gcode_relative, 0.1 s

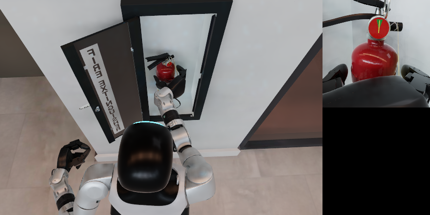R 485 -19 953, 85 51 -14, 52 -85 8, 88, tips -18 31 133, -19 134 128, -48 46 58. L 156 254 871, 40 -91 1, 91 40 3, 0, tips -1 78 122, 0 84 127, 45 45 60. Camera -153 -46 1743, 51 4 -86, 8 -100 0

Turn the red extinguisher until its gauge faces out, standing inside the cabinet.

T1 G91 G1 X-0.4 Y-0.4 Z-0.7 A0.0 B0.0 C0.0 S93.7
